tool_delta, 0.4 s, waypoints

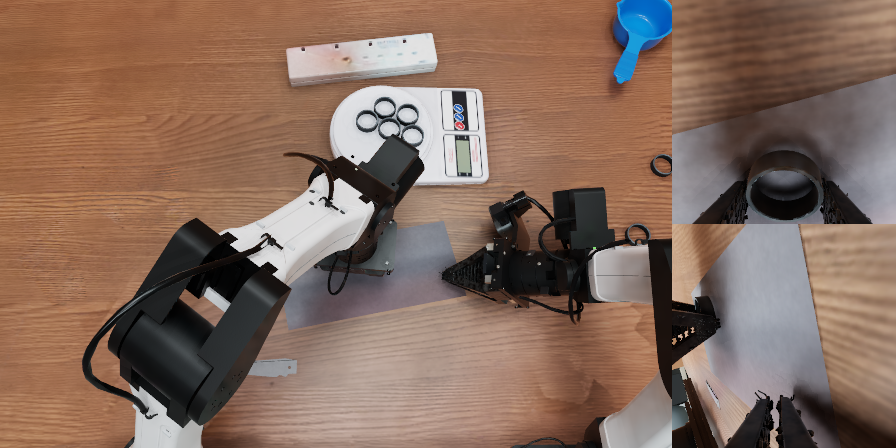R 138 887 239, -84 54 12, 53 84 -7, 0. L 13 881 256, 2 100 1, 99 -2 -10, 30. Camera 901, -1 94 33, 100 1 0

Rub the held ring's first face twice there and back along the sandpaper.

R494529497490501504500 L512562496496501499470
